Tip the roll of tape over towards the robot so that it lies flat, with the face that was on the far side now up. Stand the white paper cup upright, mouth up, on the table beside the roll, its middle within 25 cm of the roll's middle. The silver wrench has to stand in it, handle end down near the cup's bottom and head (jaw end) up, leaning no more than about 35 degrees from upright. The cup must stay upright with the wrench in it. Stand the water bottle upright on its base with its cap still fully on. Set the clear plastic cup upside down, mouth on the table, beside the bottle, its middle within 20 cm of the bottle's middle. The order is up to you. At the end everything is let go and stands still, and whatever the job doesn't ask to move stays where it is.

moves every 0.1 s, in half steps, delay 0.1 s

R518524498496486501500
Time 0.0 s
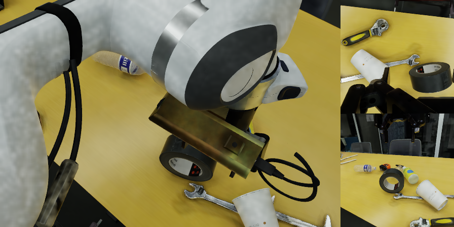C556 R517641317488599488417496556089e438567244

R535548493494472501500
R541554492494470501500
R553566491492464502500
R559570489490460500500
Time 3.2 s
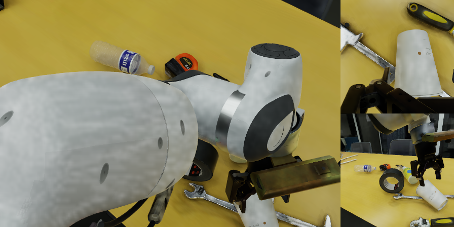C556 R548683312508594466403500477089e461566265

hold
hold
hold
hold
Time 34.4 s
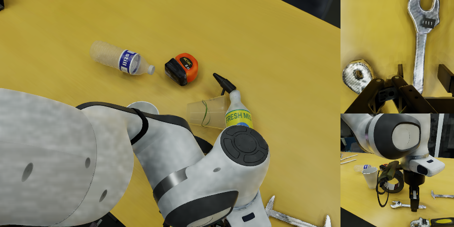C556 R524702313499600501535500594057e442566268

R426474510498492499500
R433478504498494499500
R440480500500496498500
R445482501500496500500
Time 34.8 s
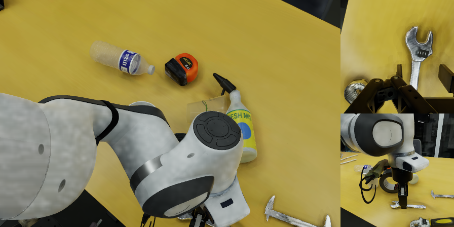C556 R516701316500600500532500595057e435566267

R449484500
R454484499500496500500
R459484500
R463484499
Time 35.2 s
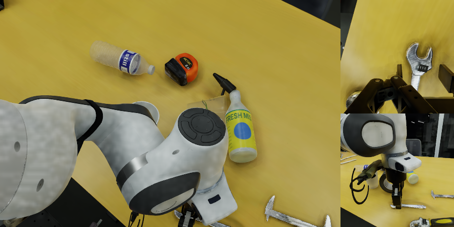C556 R512701317500600500530500596057e432567266

R463484499
R463484499500498498500
R467484498
R472484497
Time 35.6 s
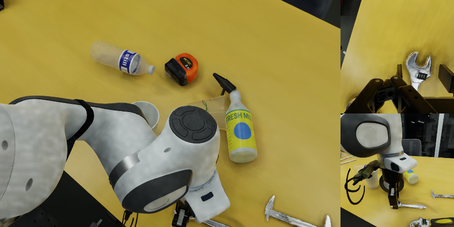C556 R509701318500600500528500596057e430567265

R478484493
R482484492
R482484492
R482484492
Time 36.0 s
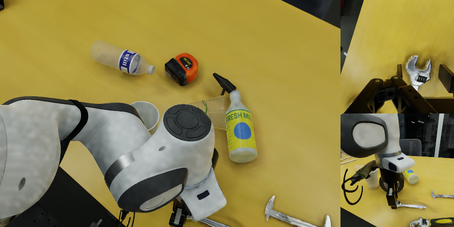C556 R508701318500600499528501596057e428568264

R486484493
R493486496
R497490497
R501496498
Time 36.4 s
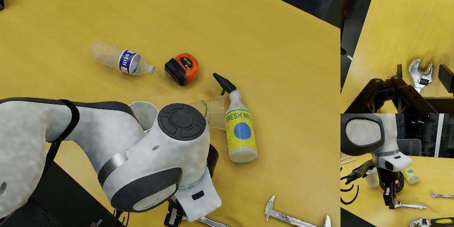C556 R506699317501600499529500596057e425569263

hold
hold
R502502501
R502502501
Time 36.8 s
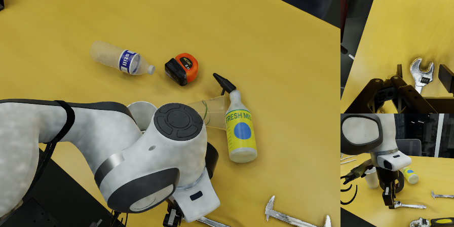C556 R506699317501600499529500596057e423569263

R501502504
R501504504
R501504504
R501504504
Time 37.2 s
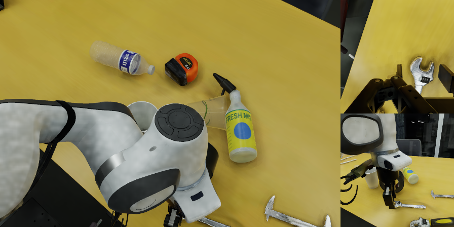C556 R506699317501600500529500596057e424569263

R501502504
R503500503
R503498505
R503498505
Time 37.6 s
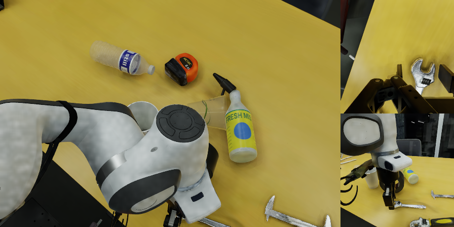C556 R506699317500600500528500596057e424569263

R503498503
hold
hold
hold
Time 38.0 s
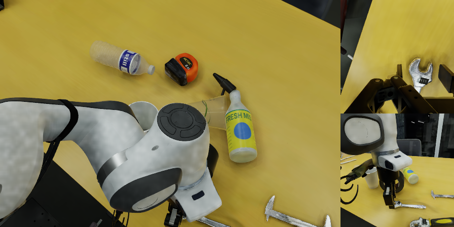C556 R506700317500600500528500596057e426568263

hold
R502510501
R503516503500502500500
R505522505
R508522506
R507524504
R507524502
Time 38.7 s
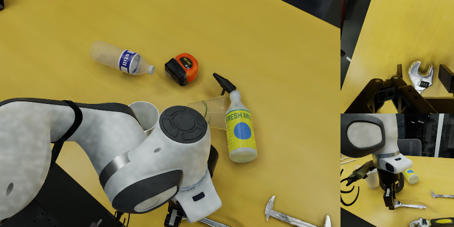C556 R506702318499600500528500596057e428568264

R507518502
R506518500
R508516500
R508512498
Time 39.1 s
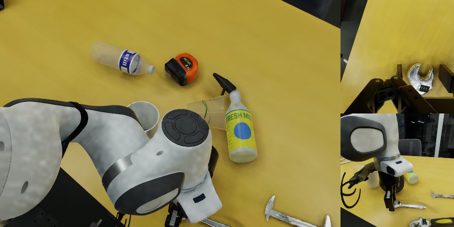C556 R506704318498600501528500596057e431567265

R508510498
R508506498
R508504498
R508504498
